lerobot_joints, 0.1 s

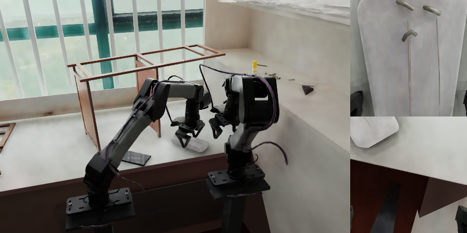R joints -15 55 38 -60 -6 -26, 170 -266 114, 22 5 -97, 21 -98 0, 89. L joints -55 149 130 -72 -3 -96, 292 -158 21, 3 4 -100, 66 -75 -1, 90. Camera -728 187 728, 85 -23 -48, -26 -96 0
{"right_j1.pos": -14.5, "right_j2.pos": 55.5, "right_j3.pos": 37.6, "right_j4.pos": -60.2, "right_j5.pos": -6.0, "right_j6.pos": -26.1, "right_grip.pos": 99, "left_j1.pos": -54.7, "left_j2.pos": 149.2, "left_j3.pos": 130.1, "left_j4.pos": -71.7, "left_j5.pos": -3.0, "left_j6.pos": -96.1, "left_grip.pos": 100}

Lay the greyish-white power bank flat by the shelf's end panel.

{"right_j1.pos": -14.5, "right_j2.pos": 55.5, "right_j3.pos": 37.6, "right_j4.pos": -60.2, "right_j5.pos": -6.0, "right_j6.pos": -26.1, "right_grip.pos": 100, "left_j1.pos": -54.6, "left_j2.pos": 149.7, "left_j3.pos": 130.1, "left_j4.pos": -71.7, "left_j5.pos": -3.6, "left_j6.pos": -96.4, "left_grip.pos": 100}
